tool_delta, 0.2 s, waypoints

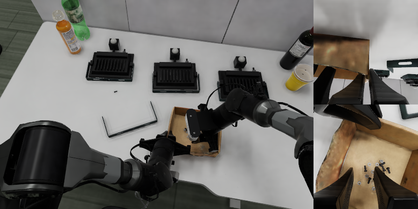R 120 660 227, -40 92 -6, -13 0 99, 32. L 35 654 224, 18 68 71, -98 8 18, 6. Camera 705, 0 89 45, 100 0 0

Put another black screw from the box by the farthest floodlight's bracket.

R495502516499500500492 L500500500500500500497
